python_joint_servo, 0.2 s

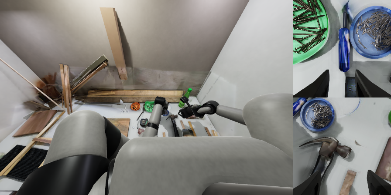R joints -11 73 -38 -126 63 36 15, 432 -220 125, 46 21 -86, 43 -90 0, 56. L joints 13 -18 -28 -99 -20 81 3, 481 -47 61, 33 -10 -94, -33 -94 -1, 31. Torso joints 709. Base. Camera 63 61 677, 70 0 -72, 0 -100 0
right.servo_j([-0.201, 1.282, -0.666, -2.193, 1.099, 0.631, 0.265])
right.gripper.move(0.056)
left.servo_j([0.229, -0.311, -0.483, -1.728, -0.342, 1.416, 0.056])
left.gripper.move(0.031)
torso.move(0.709)
base.move(0.000, 0.000, 0.000)

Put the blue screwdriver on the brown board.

right.gripper.move(0.057)
left.servo_j([0.233, -0.311, -0.483, -1.728, -0.342, 1.416, 0.055])
left.gripper.move(0.032)
